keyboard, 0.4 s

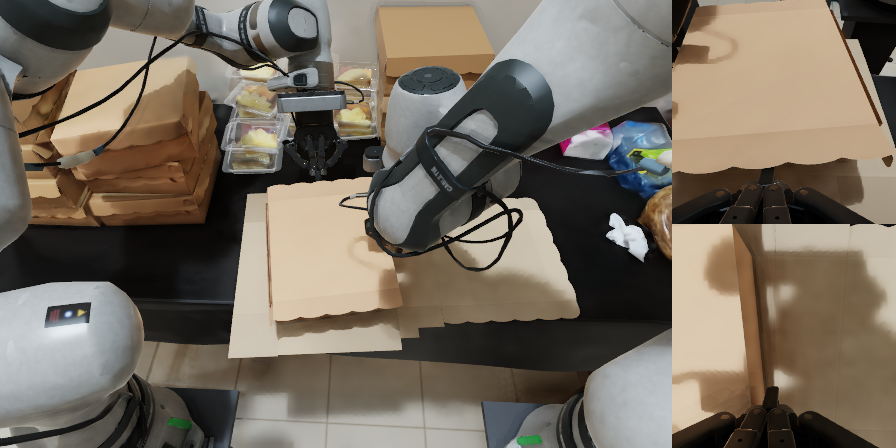R 93 640 410, -1 100 0, 100 1 5, 0. L -54 636 569, 4 73 -69, -100 0 -5, 0. Camera 724, -2 81 59, 100 3 0

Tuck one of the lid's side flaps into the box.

R> x1 L> r4 s1 k5 l1
